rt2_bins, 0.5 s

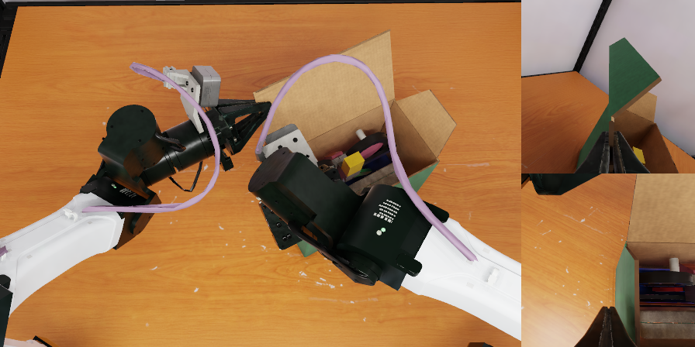R 240 -29 211, 55 27 -79, 46 -89 2, 0. L 350 2 247, 47 -88 0, -78 -42 46, 2. Camera -7 -6 850, 40 2 -92, 0 -100 -2

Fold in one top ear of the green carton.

0 146 96 105 128 127 128 255 128 128 128 128 128 128 255
